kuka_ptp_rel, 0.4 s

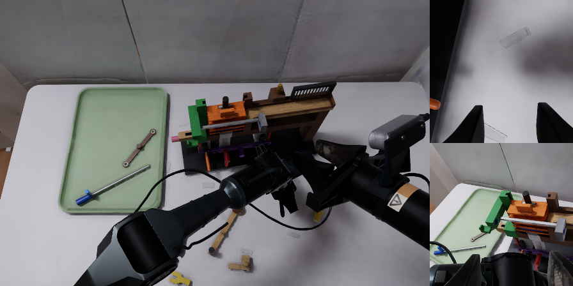R joints 25 54 -58 20 36 -4, 262 -136 388, 68 59 -44, 50 -81 -31, 45. L joints -55 138 -115 5 52 8, 324 -147 75, 24 -25 -94, -90 -42 -12, 36. Camera 67 12 864, 41 -1 -91, -1 -100 0

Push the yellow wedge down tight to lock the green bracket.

R: PTP_REL {A1 -0.06, A2 0.00, A3 0.04, A4 0.09, A5 -0.02, A6 -0.10}
R: GRIP(45.8)
L: PTP_REL {A1 -7.47, A2 0.16, A3 3.23, A4 18.08, A5 -3.88, A6 -32.47}
L: GRIP(35.0)
